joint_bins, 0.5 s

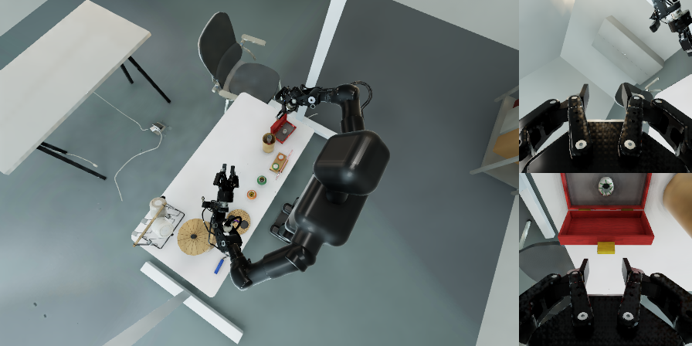R joints 69 -56 -2 71 -58 39 -22, 425 -426 164, 35 -5 -94, 14 99 0, 48. L joints -36 33 -39 -78 -11 -42 1, 434 68 377, 43 -88 20, -47 -41 -78, 48. Camera 147 261 1297, 16 -25 -95, -85 -53 0

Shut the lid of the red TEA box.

121 138 125 116 123 121 136 140 128 128 128 128 128 128 128 140
